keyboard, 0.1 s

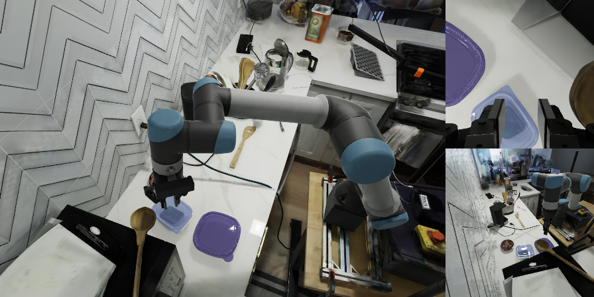R -145 713 380, -8 99 -13, -93 -12 -36, 26. Camera 1093, 1 78 63, 100 -1 0

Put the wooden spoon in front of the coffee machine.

> a6 r4 s22 k1 e2 j1 x1
